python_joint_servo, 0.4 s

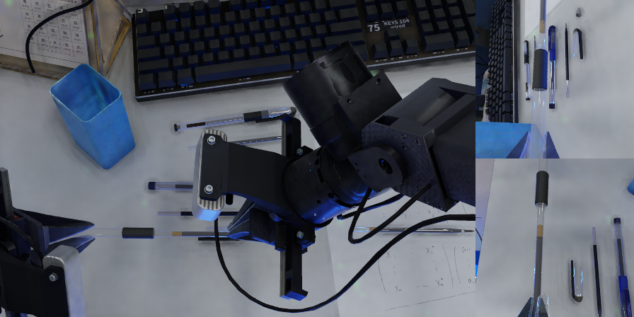R joints 37 104 72 -27 -29 -42, 288 36 103, 1 66 -75, 100 -3 0, 3. L joints -2 70 22 9 41 93, 289 189 97, 56 -68 -47, -63 2 -78, 10. Camera -5 0 715, 52 5 -85, 1 -100 -6
right.servo_j([0.654, 1.812, 1.260, -0.468, -0.502, -0.733])
right.gripper.move(0.003)
left.servo_j([-0.028, 1.229, 0.377, 0.149, 0.718, 1.626])
left.gripper.move(0.010)

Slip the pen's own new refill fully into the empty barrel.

right.servo_j([0.662, 1.821, 1.271, -0.466, -0.498, -0.726])
right.gripper.move(0.000)
left.servo_j([-0.027, 1.229, 0.377, 0.148, 0.718, 1.626])
left.gripper.move(0.000)
